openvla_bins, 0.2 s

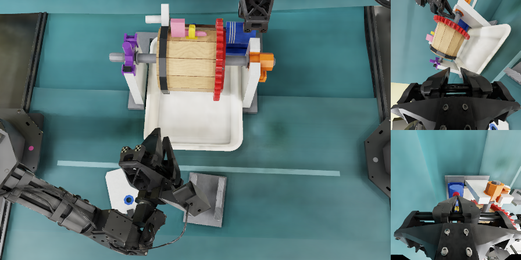R 118 -235 740, 4 32 95, -3 95 -32, 0. L -66 15 684, 19 -85 49, 45 52 73, 29. Camera 785, -1 -30 -95

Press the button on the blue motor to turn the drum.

128 129 128 128 127 128 0 128 128 128 128 128 128 110
